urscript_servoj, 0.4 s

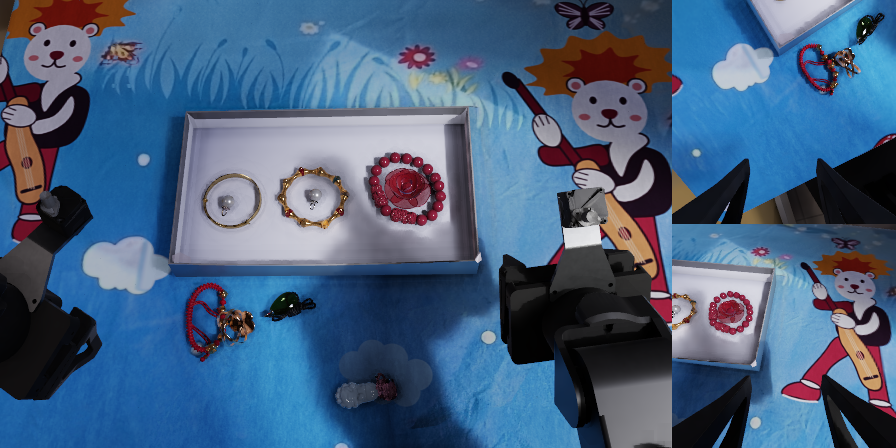R joints -27 29 40 -95 -35 -27 49, 531 -190 102, 76 13 -64, 18 -98 1, 55. L joints 67 -47 -90 103 78 28 -61, 450 201 119, 22 -12 -97, -49 -87 0, 52. Camera 292 -60 681, 42 7 -90, 6 -100 -5
servoj([-0.4671, 0.5114, 0.6925, -1.6653, -0.6050, -0.4675, 0.8558]) # right
rq_move(116) # right
servoj([1.1776, -0.8215, -1.5693, 1.7968, 1.3578, 0.4855, -1.0665]) # left
rq_move(122) # left

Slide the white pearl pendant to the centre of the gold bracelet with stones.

servoj([-0.4540, 0.5164, 0.6854, -1.6664, -0.6052, -0.4662, 0.8544]) # right
rq_move(112) # right
